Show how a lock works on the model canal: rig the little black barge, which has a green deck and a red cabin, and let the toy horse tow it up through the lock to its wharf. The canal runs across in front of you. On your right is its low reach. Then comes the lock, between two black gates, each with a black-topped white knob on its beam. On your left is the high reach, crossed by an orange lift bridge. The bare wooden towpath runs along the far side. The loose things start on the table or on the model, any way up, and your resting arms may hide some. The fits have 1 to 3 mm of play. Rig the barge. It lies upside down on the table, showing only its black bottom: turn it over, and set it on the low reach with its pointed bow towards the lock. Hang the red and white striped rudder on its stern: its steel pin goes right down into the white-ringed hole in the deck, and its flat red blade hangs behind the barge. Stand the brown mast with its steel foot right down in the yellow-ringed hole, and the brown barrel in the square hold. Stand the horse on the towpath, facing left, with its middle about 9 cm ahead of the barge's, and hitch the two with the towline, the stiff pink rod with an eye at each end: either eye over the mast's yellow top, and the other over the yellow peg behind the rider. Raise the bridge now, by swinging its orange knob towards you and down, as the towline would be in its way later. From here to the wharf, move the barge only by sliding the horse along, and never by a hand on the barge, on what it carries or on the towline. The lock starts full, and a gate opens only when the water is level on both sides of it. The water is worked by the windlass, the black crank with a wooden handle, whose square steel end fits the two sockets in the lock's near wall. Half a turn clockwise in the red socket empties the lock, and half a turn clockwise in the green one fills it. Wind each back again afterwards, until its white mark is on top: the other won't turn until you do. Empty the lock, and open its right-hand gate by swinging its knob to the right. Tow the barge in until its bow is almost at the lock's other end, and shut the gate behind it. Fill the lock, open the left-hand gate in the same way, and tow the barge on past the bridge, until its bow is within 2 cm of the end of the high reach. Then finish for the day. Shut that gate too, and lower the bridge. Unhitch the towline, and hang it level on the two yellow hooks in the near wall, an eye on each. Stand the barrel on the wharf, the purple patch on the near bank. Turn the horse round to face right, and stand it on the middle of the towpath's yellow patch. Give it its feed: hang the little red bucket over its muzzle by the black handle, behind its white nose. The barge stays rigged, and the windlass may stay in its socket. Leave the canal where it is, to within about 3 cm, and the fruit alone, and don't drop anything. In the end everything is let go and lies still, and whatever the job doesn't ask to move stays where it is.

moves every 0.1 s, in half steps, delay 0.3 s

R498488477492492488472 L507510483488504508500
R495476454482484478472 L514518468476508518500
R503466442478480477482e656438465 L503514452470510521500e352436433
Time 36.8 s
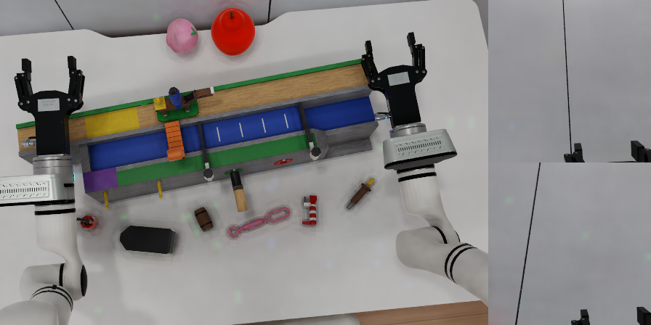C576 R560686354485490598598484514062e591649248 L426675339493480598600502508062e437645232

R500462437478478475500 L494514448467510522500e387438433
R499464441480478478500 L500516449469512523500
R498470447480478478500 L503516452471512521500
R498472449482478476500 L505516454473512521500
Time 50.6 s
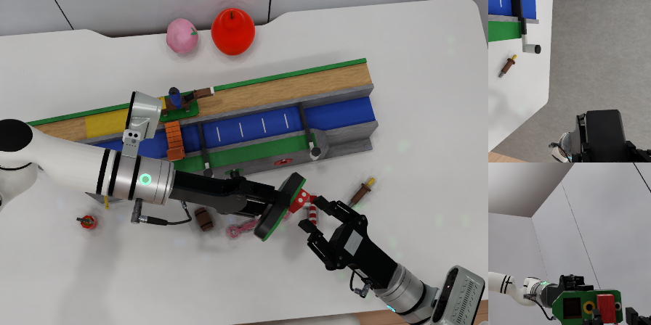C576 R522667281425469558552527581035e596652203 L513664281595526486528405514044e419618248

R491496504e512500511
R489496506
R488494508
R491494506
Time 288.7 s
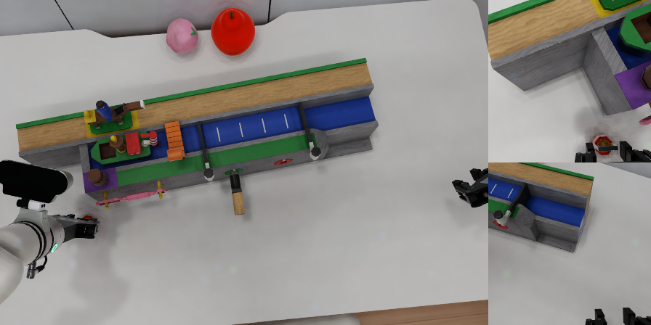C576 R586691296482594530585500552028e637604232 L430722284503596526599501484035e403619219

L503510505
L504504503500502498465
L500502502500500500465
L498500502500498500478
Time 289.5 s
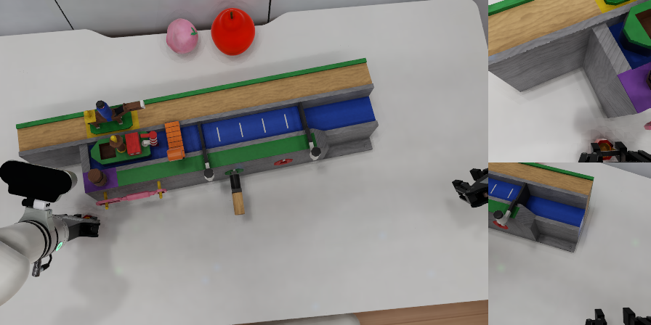C576 R586691296482594530585500552028e637604232 L430725284504596526599501484023e404620220

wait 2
L500484498
L500468498
L507452495500508502490
L512444488500514502490
L525426488500522502490
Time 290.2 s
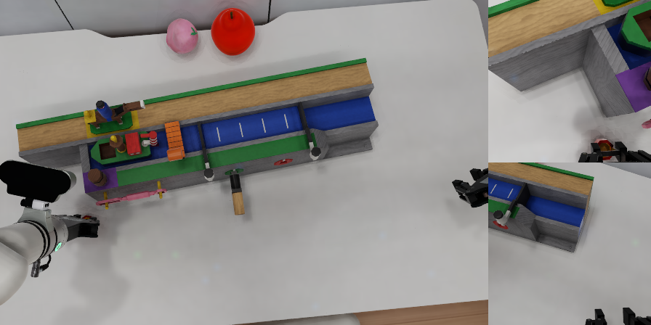C576 R586691296482594530585500552028e637604232 L430723284504596526599500484023e404619220

L529416485499528504490
L538406495501534504490
L543404500499536504490
L548406515501538504490e501424547
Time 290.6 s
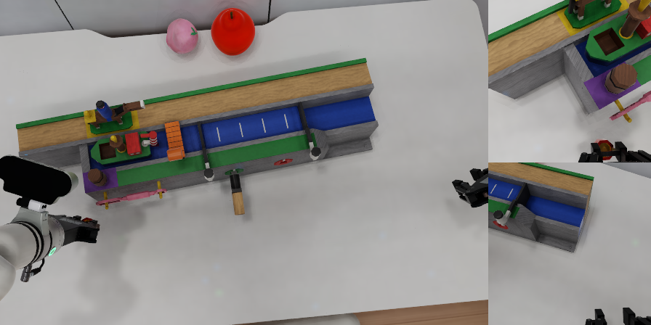C576 R586691296482594530585500552028e637604232 L435710281506597525596501472023e401611220

L550410526501538504490e510430553
L550416544503538505490
L553424553504538503490
L548440556502534500490
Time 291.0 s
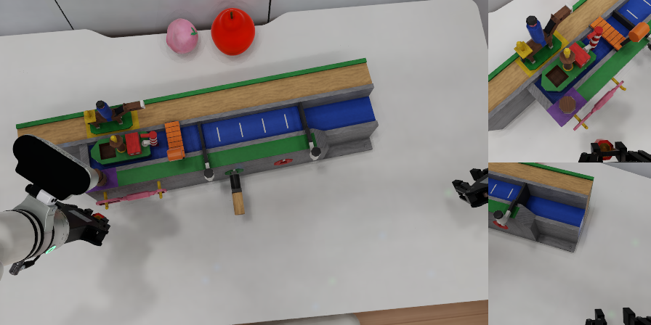C576 R586691296482594530585500552028e637604232 L445692281511597522586502448023e400598226

L544456557502530500490
L538468546502526500490
L539478550502526498490
L536484558502528500490
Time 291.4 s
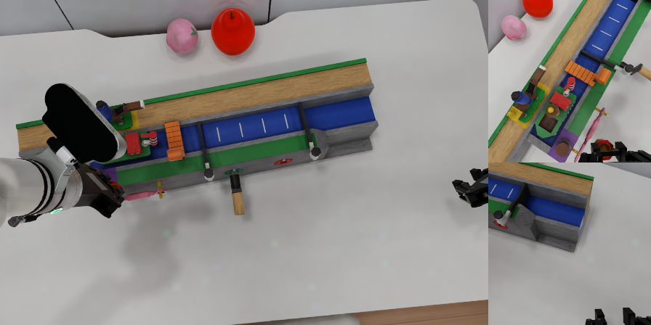C576 R586691296482594530585500552028e637604232 L454677293514597519567505426023e405591239

L535488552502524500490
L532498553500524498490
L527508560500526498490
L528510556502524498490
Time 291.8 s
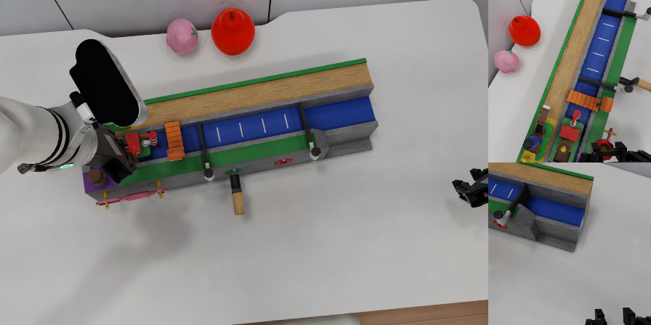C576 R586691296482594530585500552028e637604232 L459674302517597518554506416023e411591247

L527520552502522498490
L520532555500524500490
L519532550500520500490
L521536539500516498490
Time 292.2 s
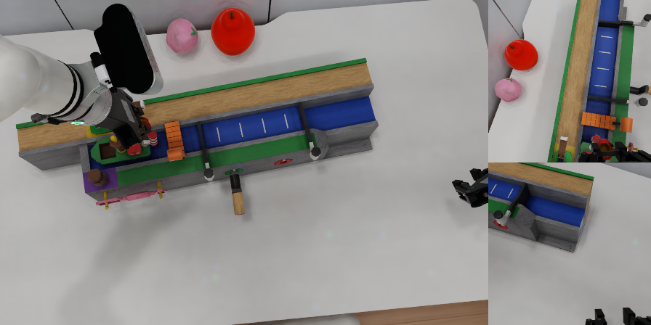C576 R586691296482594530585500552028e637604232 L463676316521596517537508407023e420595256

L515540529500514498490
L510538524500510498490
L511522514
L511518508
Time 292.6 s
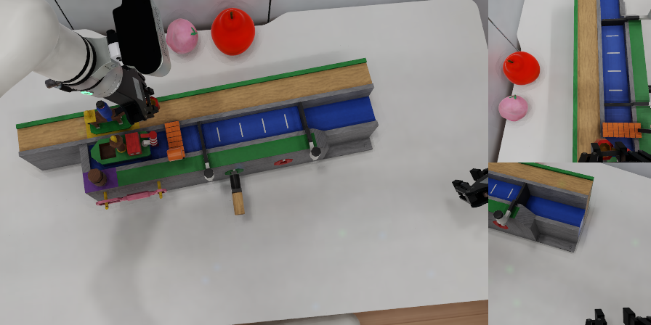C576 R586691296482594530585500552028e637604232 L464684325522596514524509403023e430599262

L505520505
L503522505500502500490
L502520502
L504512503
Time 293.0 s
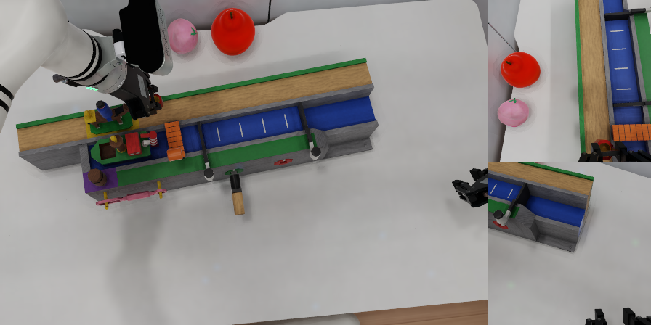C576 R586691296482594530585500552028e637604232 L465688328523596514522509403023e435602264

L502510500
L498510500
L496512499
L494514499
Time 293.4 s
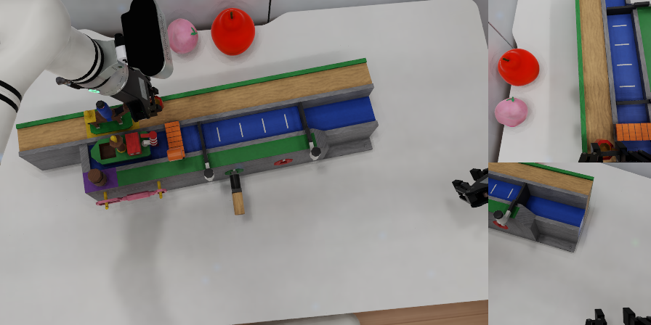C576 R586691296482594530585500552028e637604232 L464691328523596514522509403023e437604265

L500508500
L502502498
L504500499
hold
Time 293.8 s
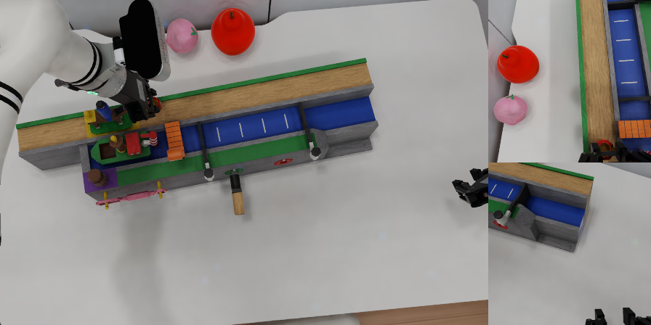C576 R586691296482594530585500552028e637604232 L463693328523596514522509403023e437605265

hold
hold
L498500500
L494500497498500498490
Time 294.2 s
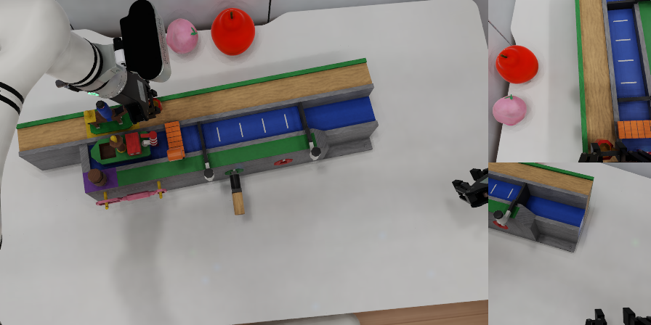C576 R586691296482594530585500552028e637604232 L463693328523596514522509403023e437605265

L490500498
L491500496
L496500497
L493500497
L489500496
L489500496
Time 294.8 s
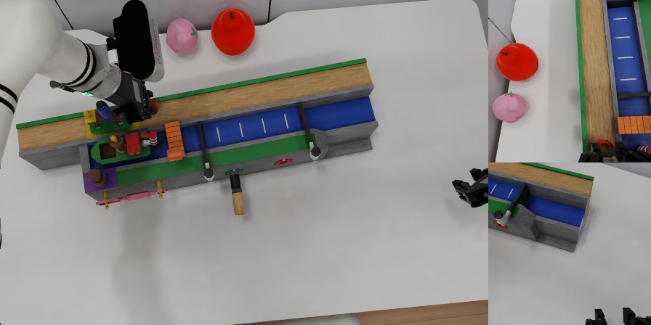C576 R586691296482594530585500552028e637604232 L461693328524596514521508403023e437605265

L489500496
L488500498
L490502498
L492504498
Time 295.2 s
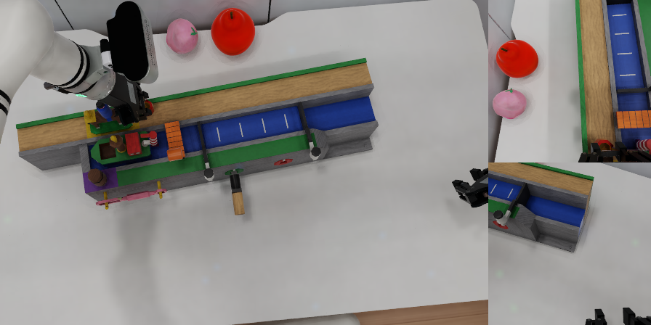C576 R586691296482594530585500552028e637604232 L459694327524596514522508403023e436605264

L496506497
L498508498
L500506498
hold
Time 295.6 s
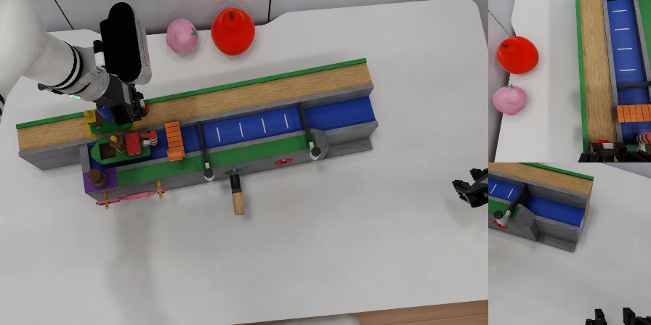C576 R586691296482594530585500552028e637604232 L457694327524596513522508403023e435605264

hold
hold
L502500500500502500514
L502500500500502500508
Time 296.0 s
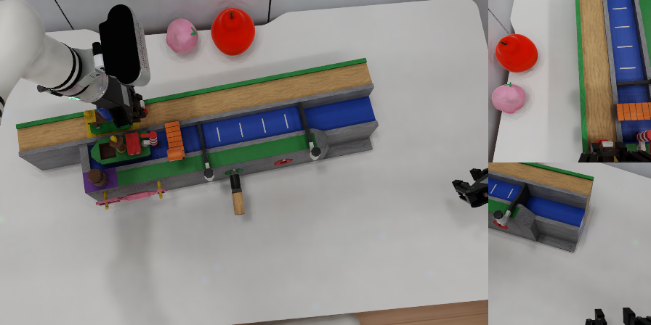C576 R586691296482594530585500552028e637604232 L457695327524596513522508403023e435605264

L502500500500500500506
hold
hold
hold
L494482497
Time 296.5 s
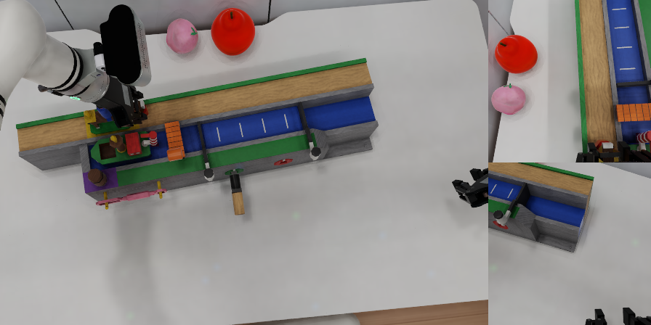C576 R586691296482594530585500552028e637604232 L457695327524596513521508403031e436605264

L493464495
L485450491
L482444488
L469442480
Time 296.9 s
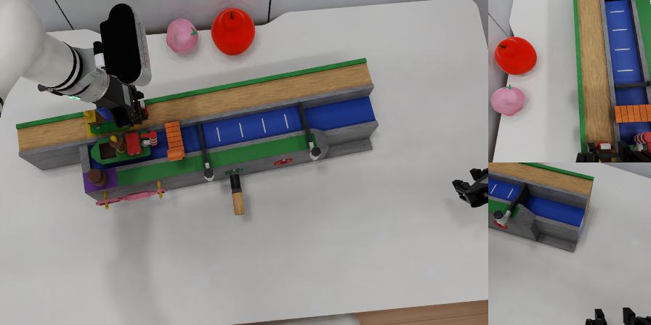C576 R586691296482594530585500552028e637604232 L457692326524596513521508403031e433604263

L458442474
L445454469
L439462468
L446474471
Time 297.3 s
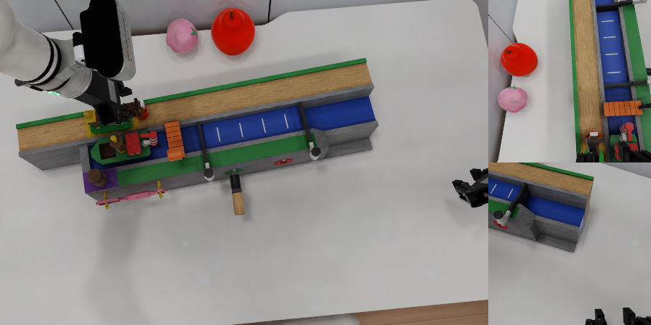C576 R586691296482594530585500552028e637604232 L454682323525596513521508402031e426599260

L447480469
L442484464
L436486463
L436488463e466476463
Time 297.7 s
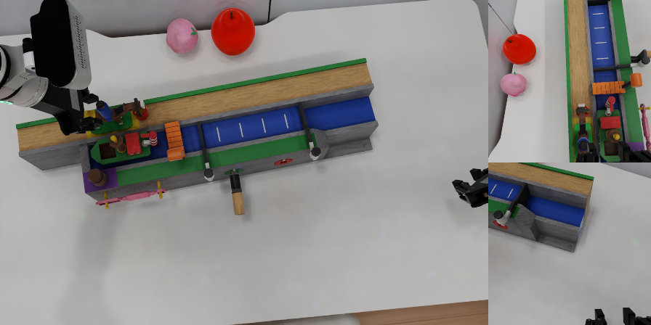C576 R586691296482594530585500552028e637604232 L443674316525596513521508402031e416595253

L436490461e469476461
L437488465
L456494475
L463498479
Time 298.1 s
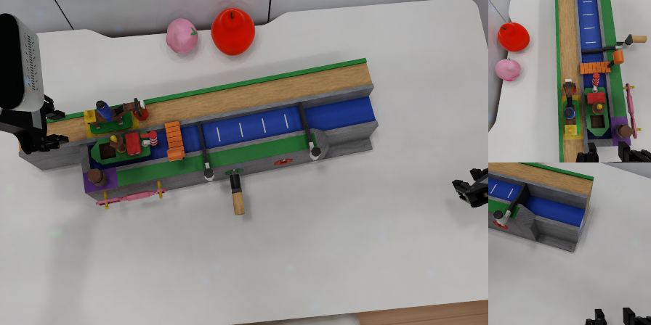C576 R586691296482594530585500552028e637604232 L431672308525596513520508402031e410592246

L467498479
L467498479
L473498483
L478498486
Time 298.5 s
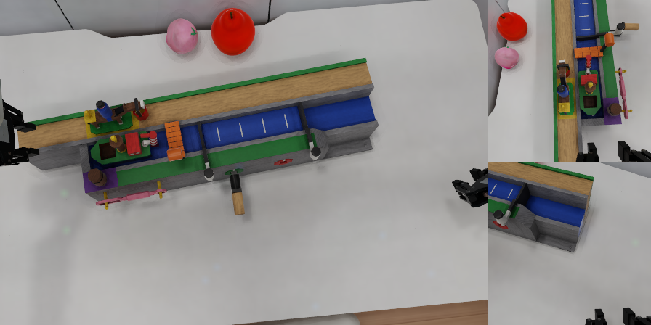C576 R586691296482594530585500552028e637604232 L424671304524596513521508402031e406590241

L482498488
L485498491
L487498491
L487498491
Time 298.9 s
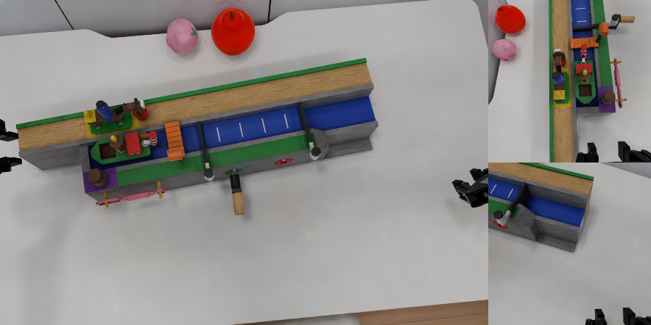C576 R586691296482594530585500552028e637604232 L419670301524596513521508403031e404590238

L485498491
L489498494
L494500497
hold
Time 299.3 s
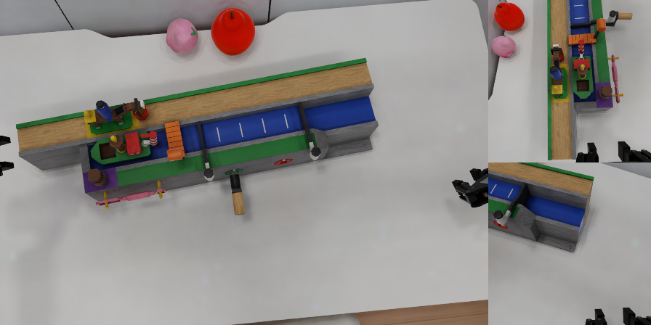C576 R586691296482594530585500552028e637604232 L416670300524596513521508403031e404589237

hold
hold
hold
hold
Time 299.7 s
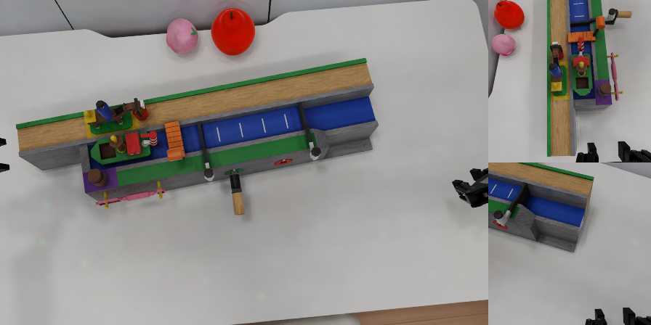C576 R586691296482594530585500552028e637604232 L415670299524596513521508403031e404589237

hold
hold
hold
hold
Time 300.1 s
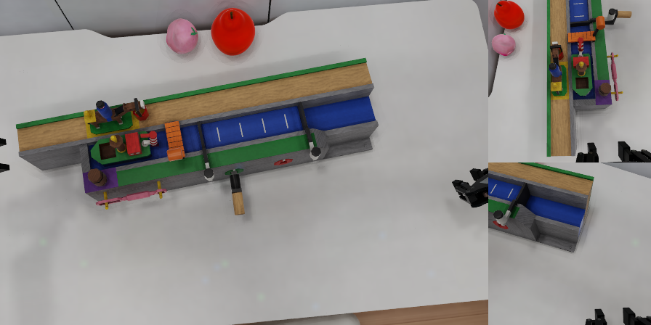C576 R586691296482594530585500552028e637604232 L415670299524596513521508403031e404589237

hold
hold
hold
hold
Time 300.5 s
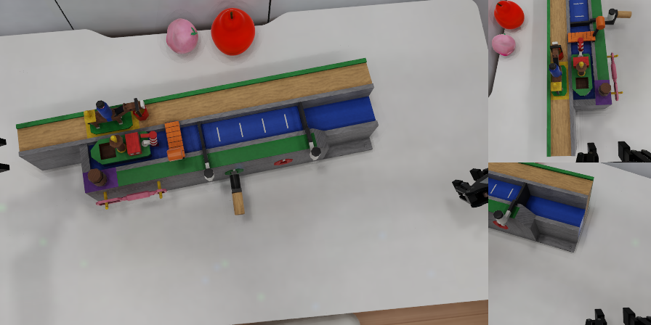C576 R586691296482594530585500552028e637604232 L415670299524596513521508403031e404589236

done
